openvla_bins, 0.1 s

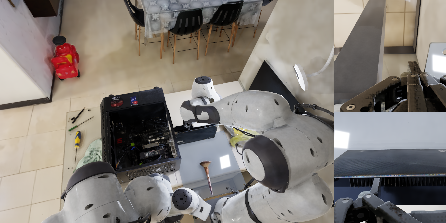R 161 90 1028, 3 65 76, -98 19 -12, 88. L 144 466 934, 27 46 84, -22 -82 52, 0. Camera 1041, 0 -53 -85

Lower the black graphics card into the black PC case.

127 123 131 127 129 129 255 128 128 128 128 128 128 0
